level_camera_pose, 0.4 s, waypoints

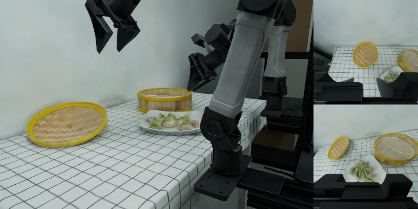R 128 162 882, -73 58 36, 55 18 81, 41. L -125 13 695, -61 66 43, 56 -2 83, 72. Camera 303, 0 24 97, 100 1 0
R532540471427558536555518581041 L469503424439566543556498583072

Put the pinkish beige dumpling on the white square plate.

R540541497434565538554506584041 L469503424439566543556498583073
